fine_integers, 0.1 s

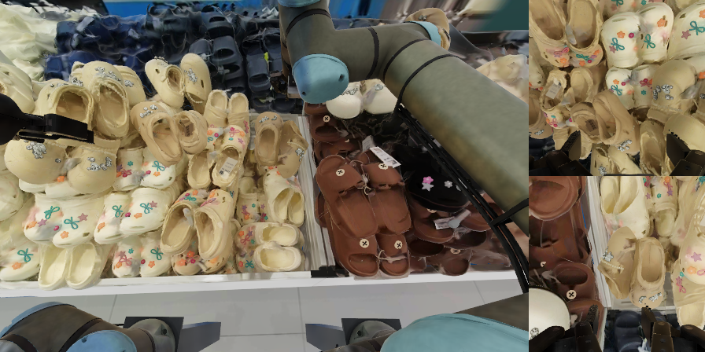R 609 -94 1276, 36 -11 -93, 9 99 -8, 48. L 372 371 1363, 49 1 -87, -1 100 1, 88. Camera 86 -4 1688, 53 0 -85, 1 -100 0
60857,-9378,127557,1030,27599,-1337,4816,37150,37073,136292,-131,26321,137,8758

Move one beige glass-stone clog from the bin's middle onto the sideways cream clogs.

57629,-13580,132799,788,27365,-892,4798,37722,36889,135885,-412,26378,333,5621
